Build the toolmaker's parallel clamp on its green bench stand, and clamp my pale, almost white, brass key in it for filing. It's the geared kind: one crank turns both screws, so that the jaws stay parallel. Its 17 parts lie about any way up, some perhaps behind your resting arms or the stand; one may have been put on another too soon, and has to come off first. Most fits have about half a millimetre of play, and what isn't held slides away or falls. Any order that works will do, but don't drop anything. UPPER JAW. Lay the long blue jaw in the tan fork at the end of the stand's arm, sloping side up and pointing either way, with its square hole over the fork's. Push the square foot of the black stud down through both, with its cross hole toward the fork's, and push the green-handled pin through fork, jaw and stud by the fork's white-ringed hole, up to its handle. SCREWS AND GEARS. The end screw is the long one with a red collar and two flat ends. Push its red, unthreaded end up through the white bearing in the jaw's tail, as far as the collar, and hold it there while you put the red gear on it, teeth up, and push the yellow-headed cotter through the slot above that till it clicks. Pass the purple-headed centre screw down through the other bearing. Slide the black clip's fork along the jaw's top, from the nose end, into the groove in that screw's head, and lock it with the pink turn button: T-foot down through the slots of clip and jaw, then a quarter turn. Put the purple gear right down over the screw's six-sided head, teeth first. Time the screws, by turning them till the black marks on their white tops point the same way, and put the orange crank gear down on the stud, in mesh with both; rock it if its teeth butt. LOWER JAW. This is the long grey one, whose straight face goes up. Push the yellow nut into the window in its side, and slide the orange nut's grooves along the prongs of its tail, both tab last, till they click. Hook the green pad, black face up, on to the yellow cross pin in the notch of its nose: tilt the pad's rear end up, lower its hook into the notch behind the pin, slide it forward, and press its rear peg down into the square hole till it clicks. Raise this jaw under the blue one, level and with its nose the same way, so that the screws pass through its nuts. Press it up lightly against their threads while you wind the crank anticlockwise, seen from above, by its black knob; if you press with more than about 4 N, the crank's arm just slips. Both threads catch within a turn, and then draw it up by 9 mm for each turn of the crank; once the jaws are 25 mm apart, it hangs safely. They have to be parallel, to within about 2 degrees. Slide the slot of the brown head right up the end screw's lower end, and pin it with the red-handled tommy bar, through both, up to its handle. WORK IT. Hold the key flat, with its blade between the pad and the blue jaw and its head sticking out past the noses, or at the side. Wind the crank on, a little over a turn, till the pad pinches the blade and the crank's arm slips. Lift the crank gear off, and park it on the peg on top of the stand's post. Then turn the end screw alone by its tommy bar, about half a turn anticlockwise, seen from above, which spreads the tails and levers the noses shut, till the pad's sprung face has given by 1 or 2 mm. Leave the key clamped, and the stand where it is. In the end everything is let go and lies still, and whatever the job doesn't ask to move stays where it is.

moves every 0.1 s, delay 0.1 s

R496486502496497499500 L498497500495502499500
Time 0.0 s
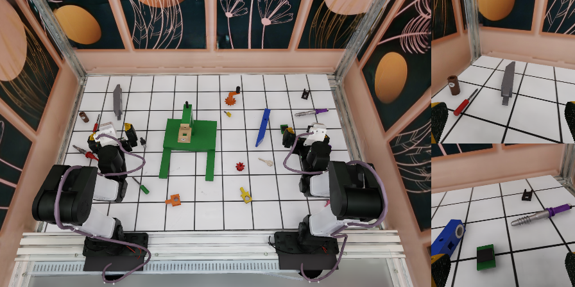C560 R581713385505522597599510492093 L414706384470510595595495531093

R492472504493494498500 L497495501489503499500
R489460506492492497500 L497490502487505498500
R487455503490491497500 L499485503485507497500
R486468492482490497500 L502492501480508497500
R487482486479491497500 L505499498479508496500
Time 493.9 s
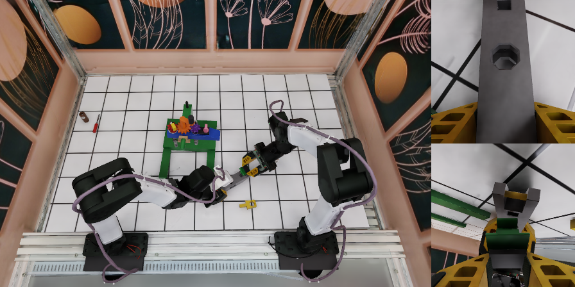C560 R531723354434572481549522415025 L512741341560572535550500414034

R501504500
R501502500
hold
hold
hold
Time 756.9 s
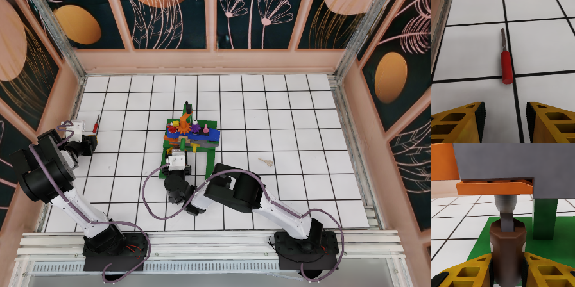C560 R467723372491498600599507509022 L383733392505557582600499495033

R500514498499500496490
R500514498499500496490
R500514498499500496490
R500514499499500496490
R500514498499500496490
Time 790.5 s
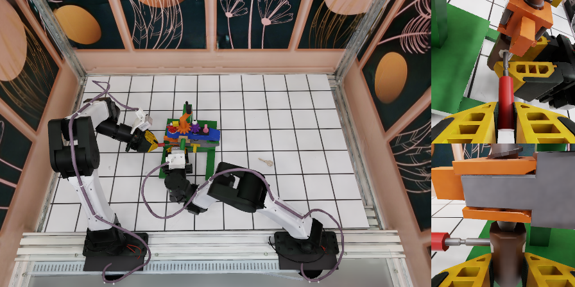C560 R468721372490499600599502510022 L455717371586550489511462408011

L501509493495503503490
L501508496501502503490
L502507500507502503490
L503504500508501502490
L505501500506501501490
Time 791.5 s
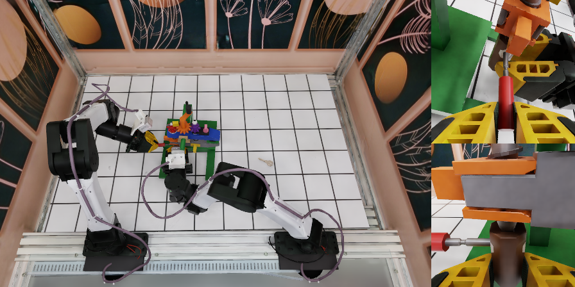C560 R468721372490499600600502510022 L455717371585552493511468406011

L506505496491502501490
L506504496491502501490
L505505496491502501490
L505505496491502500490
L506504496491502500490
L506504496491502500490
L506505496492502501490
R500500500500500500514 L503506495492502501490
R500499501500500500514 L501508495491502502490
R500500500500500500512 L499510494491502503490
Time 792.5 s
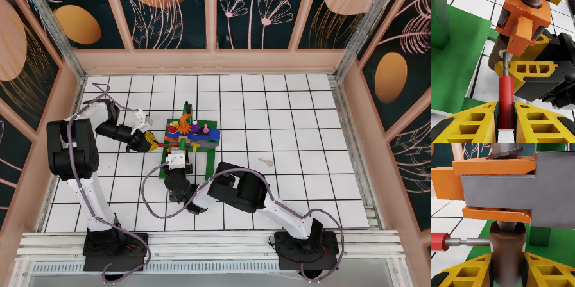C560 R468720372490499600599502510028 L455717371585552492512467406011

L499510494492502503490
L499509494492502503490
L499509495492502503490
L499509495492502503490
L499509495492502503490
L499509495492502503490
L499509495492502503490
L499508495494502503490
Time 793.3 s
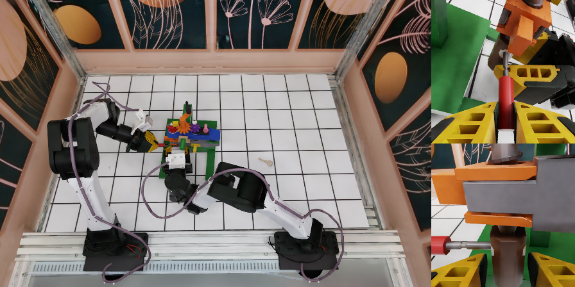C560 R468720372490499600599502510034 L455717370585551490511464407011

L498507495496502503490
L498507495498502503490
R501501492 L498507496498502504490
R501501485 L498507496498502504490
R501501480 L498507496499502503490
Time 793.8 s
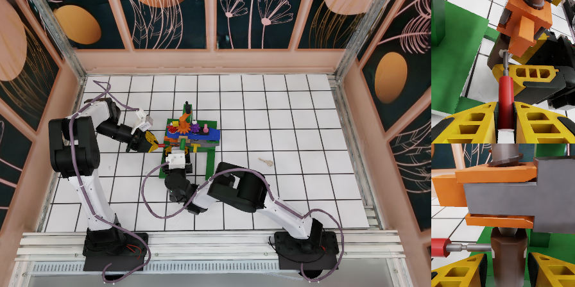C560 R467720371490499599599502510034 L455717370586551489511461409011

R502501477 L498507496499502503490
R506504479 L498507496499502503490
R506506482 L498507497499502503490
R506508483 L498507498500502503490
R508509486 L498507497500502503490
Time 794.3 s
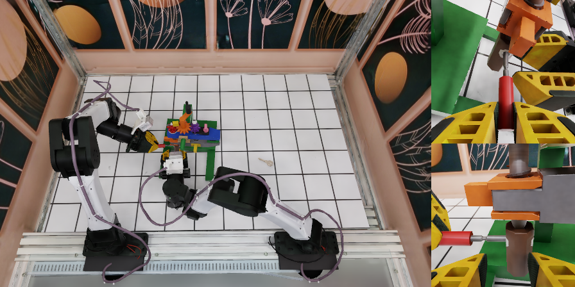C560 R466718365488498599599504512034 L456717370585551488511460409011

R510510487499502497500 L498507497500501503490
R510509488499502497500 L498507497500501503490
R510509490499502497500 L498507497500502503490
R509508492499502498500 L498507497500501503490
R509509494499502497500 L498507497500501503490
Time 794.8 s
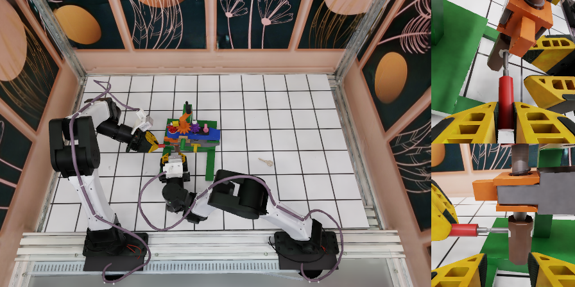C560 R466718362488498599599504512034 L456717370585551488511460409011

R509510495499502497500 L498507497500501503490
R509510495499501497500 L498507497500501503490
R509511495499501497500 L498507497500502503490
R507509496 L498507497500501503490
R503504497 L498507497500501503490
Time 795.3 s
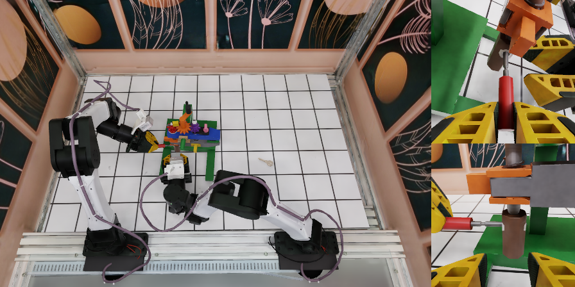C560 R467719362489499599599501511034 L456717370585551488511460409011

R501502499 L498507497500501503490
R501502499 L498507497500502503490
R501502500 L498507497500502503490
R501502500 L498507497500502503490
L498507497500501503490
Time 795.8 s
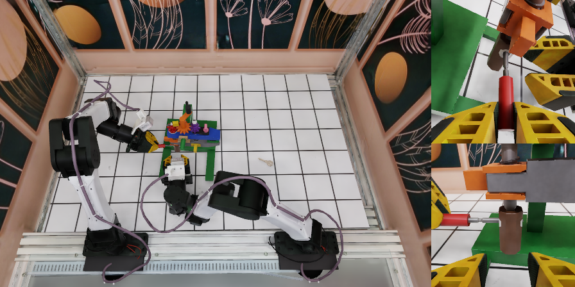C560 R468720361489499599599501511034 L456717370585551488511460409011

L498506498500501503490
L498506498501502502508
L498505499
L498504499502502500500
L497503501
L496501502503500498500
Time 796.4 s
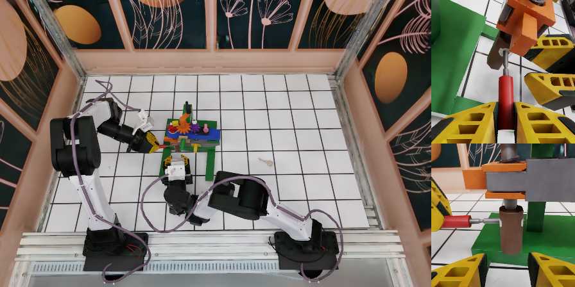C560 R468720361489499599599502511034 L456718369585551487510459409012

L496499503503500497500
L495498504504500497500
L495497504504500496500
L495496504504499496500
L495496504503499496500
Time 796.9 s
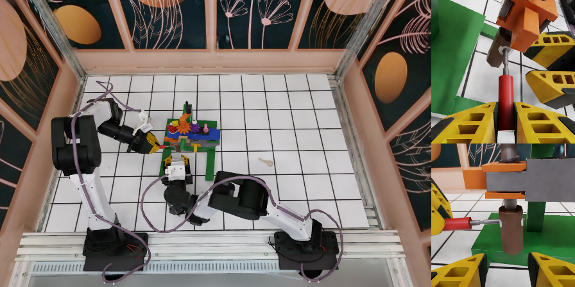C560 R468720361489499599599502511034 L456719369585551486508460409012

L495495504503498497500
L495495504503498497500
L495495504503498497500
L496495503502498497500
L497495503502498497500
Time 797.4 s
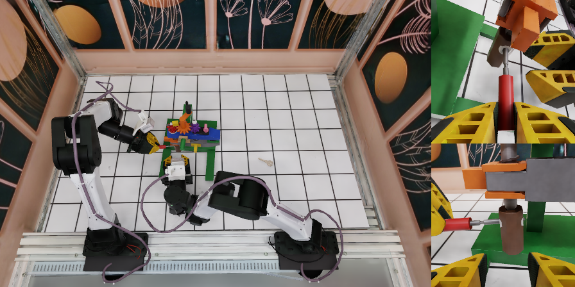C560 R468720361489499599599502511034 L456719369585550485507461408012

L498495503501498497500
L498495502501498497500
L499496502
L500496502
L501498501
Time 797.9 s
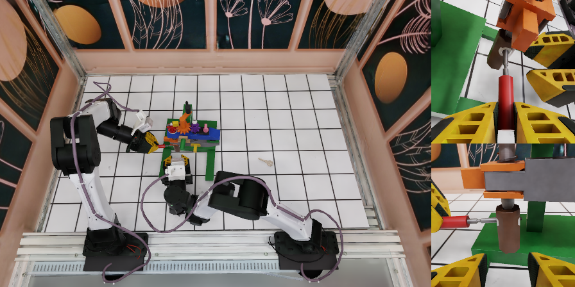C560 R468720361489499599599502511034 L455718370586549487507463408012

L501498501
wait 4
L503497500
L506496500500500498500
L508495500500500497500
L511495500500500497500
L512495500
L513495501
L515495501
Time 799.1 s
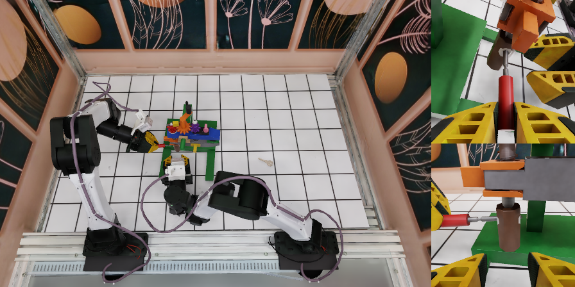C560 R468720361489499599599502511034 L455718370587548488508462408012

L517495501
L518495501501500497500
L518495501501500497500
L517495501502500497500
L517495500502500498500
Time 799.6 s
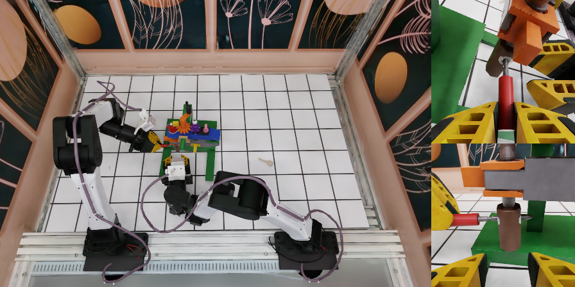C560 R468720361489499599599502511034 L458718370587548487508460409012

L517495500502500498500
L517495500503500498500
L517495500503501498500
L514494500504501498500
L511494500504501499500
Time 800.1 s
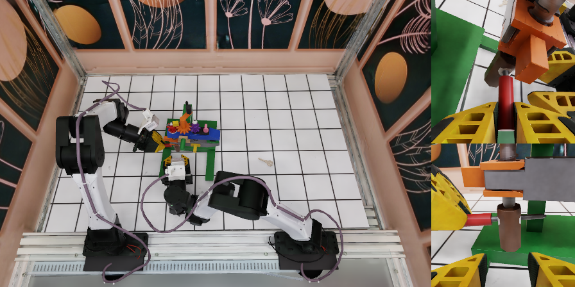C560 R468720361489499599599502511034 L462718371588546486507459409012

L507495500504500500500
L505496501504500500500
L505496500504500500500
L505496500505500500500
L505496500505500500500
L505496500505500500500
L505496500505500500500
L505496500505500500500
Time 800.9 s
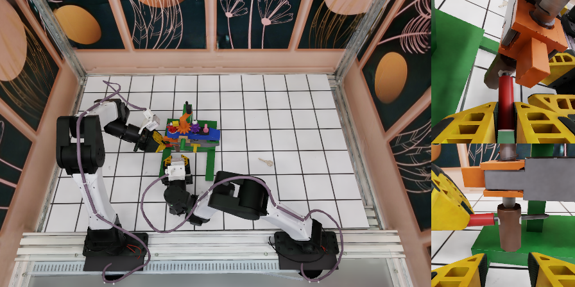C560 R468720361489499599599502511034 L462718371588546486508458409012

L505496501504500501500
L504496501503501501500
L504496501
L502497500
L501497500
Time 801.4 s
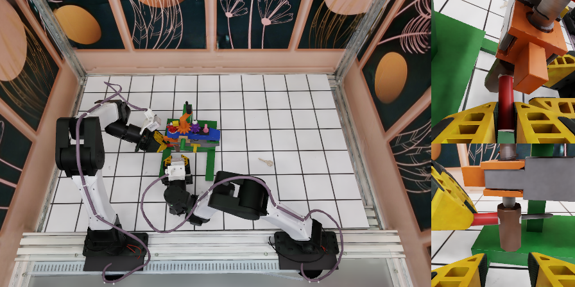C560 R468720361489499599599502511034 L463718371587547488508461408012

L501497500
L501497500
L501497500
L501498500
L501498500
L501498500
L501498500
L501498500
L500498500
L500498500
L501498500
L501498501
L500499500500500499514
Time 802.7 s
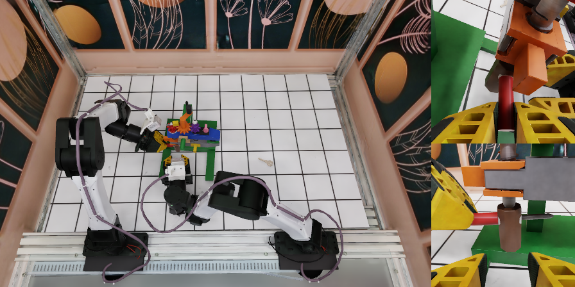C560 R468720361489499599599502511034 L463717371587548488508462408012

L499500500500500500512
L498503499500501501506
L495509499499501503500
L494512498498501504500
L494513498498501504500
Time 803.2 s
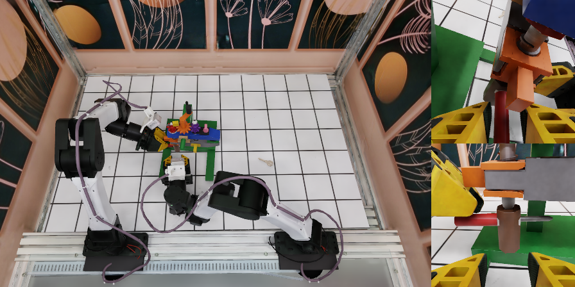C560 R468720361489499599599502511034 L464714371589544489507463407024

L494514498498501504500
L494513499499501504500
L494513499498501504500
L495513499498501504500
L496511499498500503500
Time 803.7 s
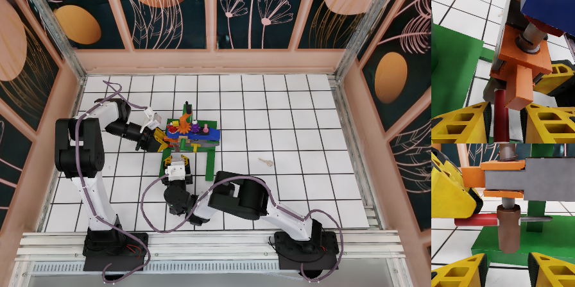C560 R468720361489499599599502511034 L464715371588545488506463407024

L497509499498500502500
L498506500
L499504500
L499502500
hold
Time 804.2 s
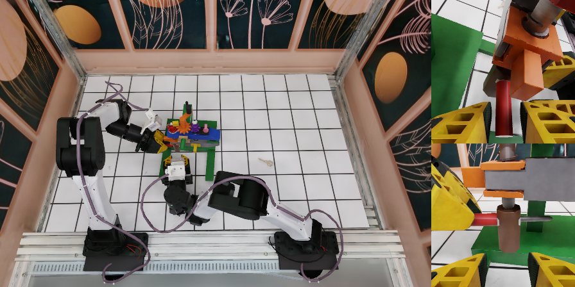C560 R468720361489499599599502511034 L464717370587547486506462408024

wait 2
R502500497500499498500 L488491501500498501500
R504500495499498496500 L476481501500497501500
R506499492498496494500 L467473502500496502500
R505494490498495493500 L474462497502491504500
R503487488498494493500 L486455489502488507500
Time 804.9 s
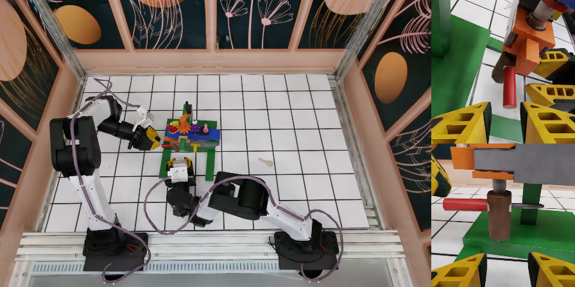C560 R471724360489501599599495511034 L456714373587548491512463408024

R499482489499494496500 L497456485502488507500
R500483490498494495500 L504454487504487507500
R502486491498494494500 L508459491504485507500
R504488492497494493500 L510464493504485507500
R503487492497493493500 L516461496506484507500
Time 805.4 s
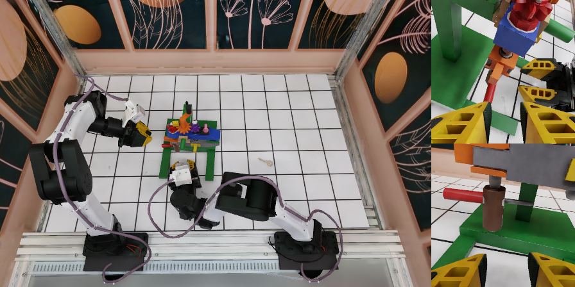C560 R474722357484505599598488517034 L454697368583556507528469409024

R503487491497493493500 L519460499508484507500
R504488491497493494500 L519461501508483507500
R506489493497494494500 L521461505508481507500
R508490495497494493500 L522461509509479507500
R508489497497494494500 L521464511509480506500
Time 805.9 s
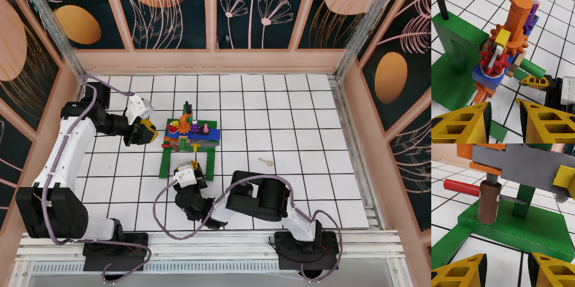C560 R478721354477510597595480524034 L462683364574563523545479413024

R510489497496494494500 L522461517510477505500
R512489498496494493500 L523457522513475504500
R510489498496495494500 L520456524514477503500
R513491501495495493500 L522452527517475502500
R517493502495495492500 L525450530518473502500
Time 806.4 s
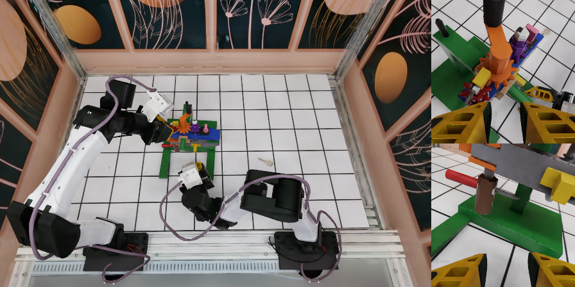C560 R482720352471517594591474533034 L472677364560572535561487422024

R516494503495496493500 L522455527517477500500
R517493502495495493500 L511463526515481497500
R518493502494494493500 L500473524512485496500
R524494502492493492500 L499475521511489495500
R526495503491493492500 L502474518511493494500
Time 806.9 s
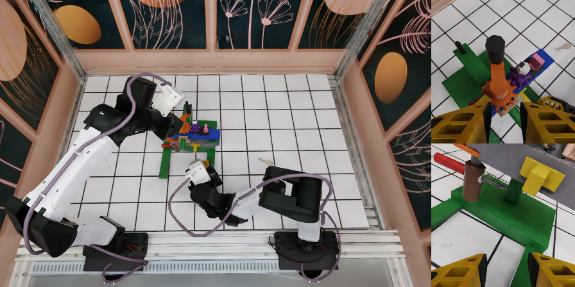C560 R489719352467526591586469540034 L478672367548573549574497432024

R527497503491493491500 L504474516511494494500
R527500502490492490500 L505473516512495493500
R529502501489492490500 L505474514511496494500
R530502500489493491500 L506477511510498494500
R530503499488493492500 L505481507508500495500
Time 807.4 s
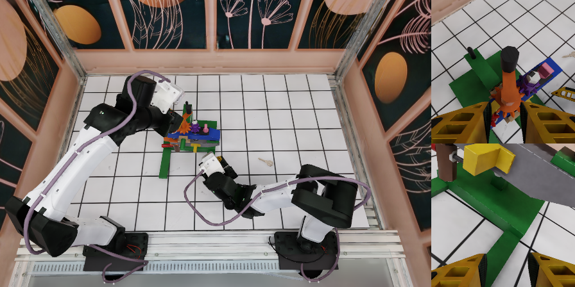C560 R500718354464539585581468549034 L477669370546570555577498437024

R530505499488492492500 L504487503506501497500
R536506498486492492500 L503492500503501498500
R541506497484491492500 L501495498
R541506495483490492500 L500496498
R541507492482489492500 L500498498
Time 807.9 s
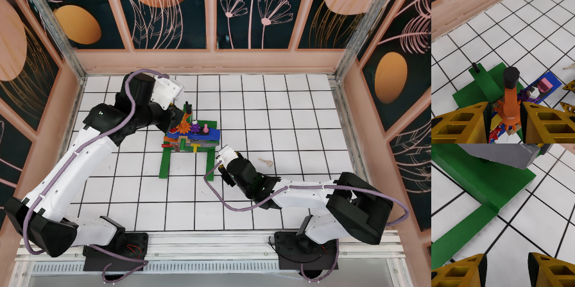C560 R515718357463554576577471557034 L479666372548565559578499437024

R541509488481488492500
R541509486481487493500
R540507487481486494500
R539504487482485496500
R536498489483483497500
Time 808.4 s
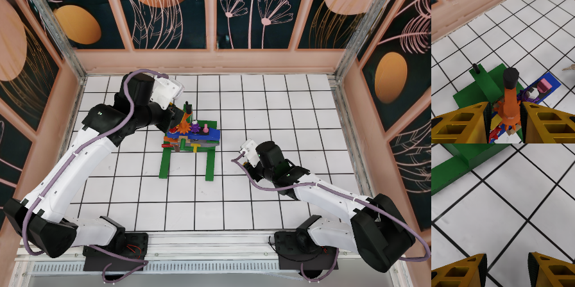C560 R535721358465572560572479567034 L479665372548565559578499437024

R532493495486481499500
R529492500488479501500
R527497501488479501500
R517499496490481501500
R510499496493482502500
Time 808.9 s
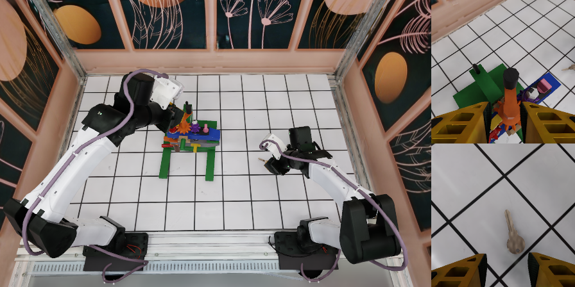C560 R553723360462583541563491577034 L479665372548565559578499437024

R506499497496483502500
R508500501496486503500
R508499502497488503500
R505496503498490503500
R503494502499491503500
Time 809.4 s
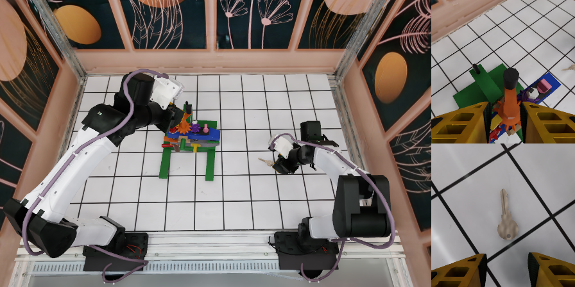C560 R559727361458586529552496585034 L479665372548565559578499437024

R502494501499493503500
R502494501498494503500
R502495501498494503500
R503494502498495503500
R501493500498496504500
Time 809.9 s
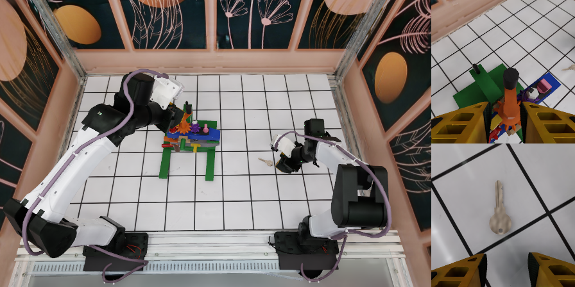C560 R562729362457586526546497588034 L479665372548565559578499437024

R498491499498497504500
R496490498499497504500
R496490498499498504500
R496490499498498504500
R496490498498499504500
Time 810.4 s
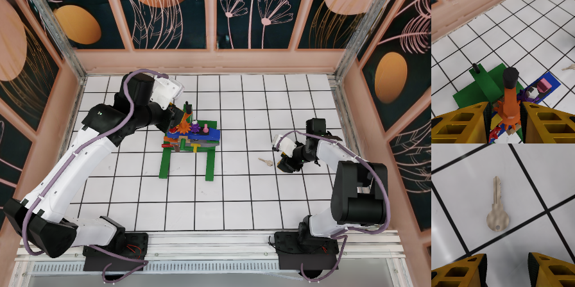C560 R562730362456586525545497589034 L479665372548565559578499437024

R497492499499499503500
R498496497
R499498497
R500498499
R500498501
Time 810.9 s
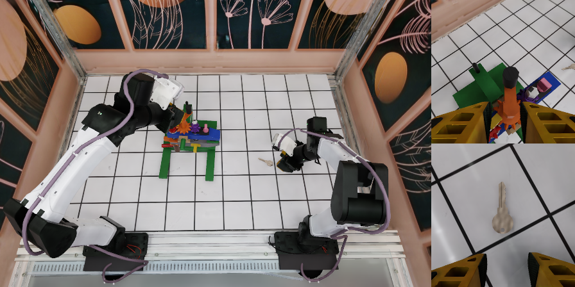C560 R562728362453585523544500590034 L479665372548565559578499437024

R500498502
R500498502
R500499501
R500499501
R501499501
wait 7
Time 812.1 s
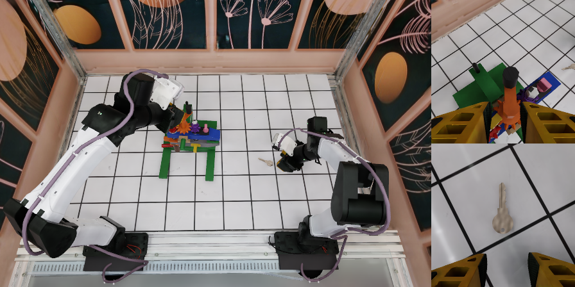C560 R562727362453585523544500590034 L479665372548565559578499437024

R495506501500500500519
R490511502500499500519
R486516501499500500510
R484522500
R487525498497501500500
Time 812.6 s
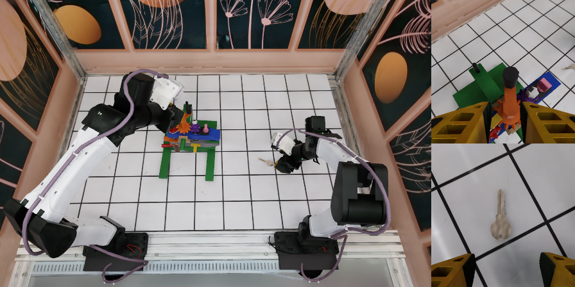C560 R559727363452584524542498591053 L479665372548565559578499437024

R492525498496502499500
R494523500497502499500
R494523500498501499500
R495522498497501498500
R495522497497501498500
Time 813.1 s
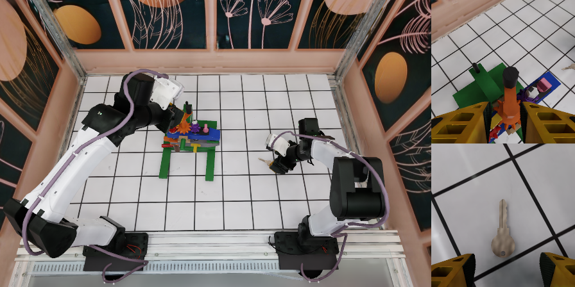C560 R556732364451584524542498591053 L479665372548565559578499437024

R495521497497501498500
R496523497497502498500
R496523496496502498500
R497521496496502498500
R498518496497501498500
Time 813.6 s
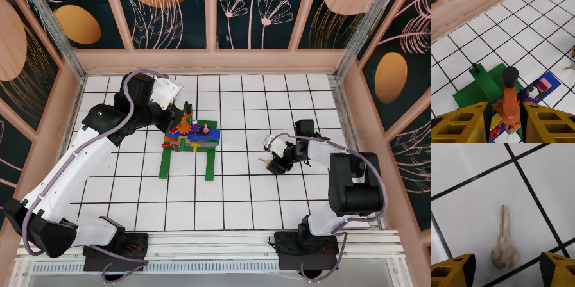C560 R554734365451584524542498591053 L479665372548565559578499437024

R499517495497501497500
R500516494497501497500
R500516493496501497500
R500516492496501497500
R500516493496501497500
